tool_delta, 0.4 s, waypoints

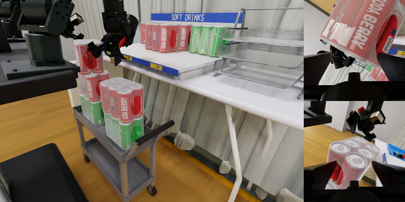R -243 108 762, -79 23 57, 49 -32 81, 86. L -363 103 864, 76 40 -51, 31 46 83, 86. Camera 205, 1 45 89, 100 -2 0

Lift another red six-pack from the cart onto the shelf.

R544541501492501483500 L472457501512494485500
